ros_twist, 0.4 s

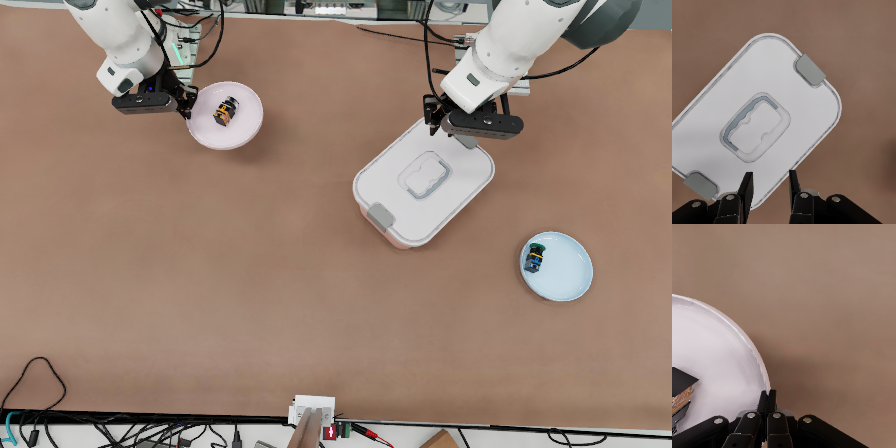R 313 -332 211, 0 13 -99, 1 -99 -13, 3. L 431 239 363, -3 -13 -99, -1 -99 13, 34. Camera 860 33 1052, -31 0 -95, -3 100 1

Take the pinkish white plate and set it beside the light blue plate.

right_twist: {linear: {x: 0.044, y: 0.270, z: 0.038}, angular: {x: 0.00, y: 0.00, z: 0.00}}
right_gripper: {position: 0.000}
left_twist: {linear: {x: -0.080, y: -0.183, z: -0.051}, angular: {x: -0.05, y: -0.03, z: -0.04}}
left_gripper: {position: 0.034}
